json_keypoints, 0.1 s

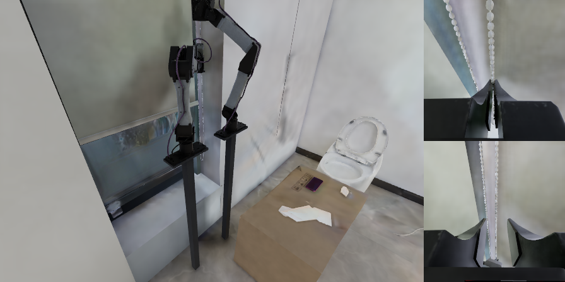R 292 -212 1590, 76 -64 13, -64 -77 0, 33. L 327 -243 1308, 52 -85 -9, -85 -52 0, 3. Camera -634 633 1572, 60 -61 -52, -71 -70 0
{"right": {"points": [201.0, -135.1, 1574.9, 309.0, -191.5, 1590.4, 275.2, -231.7, 1590.3]}, "left": {"points": [264.9, -140.4, 1318.3, 317.2, -248.5, 1308.1, 336.6, -236.7, 1308.0]}}

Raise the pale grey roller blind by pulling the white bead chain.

{"right": {"points": [201.0, -135.1, 1574.7, 308.7, -191.8, 1590.2, 275.5, -231.4, 1590.1]}, "left": {"points": [265.7, -140.3, 1290.1, 320.1, -246.8, 1276.2, 337.1, -236.3, 1276.1]}}
